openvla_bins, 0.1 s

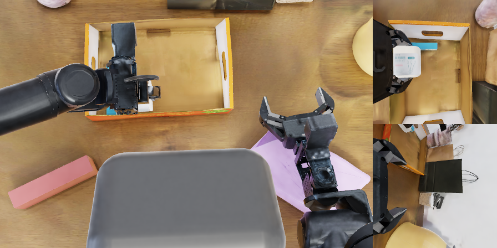R 213 -71 971, -17 -87 46, 99 -17 4, 107. L -119 -64 1060, -1 4 100, 100 -5 2, 81. Camera 1082, 0 -21 -98

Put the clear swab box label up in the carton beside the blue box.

128 128 128 128 128 128 255 128 128 130 128 128 128 167
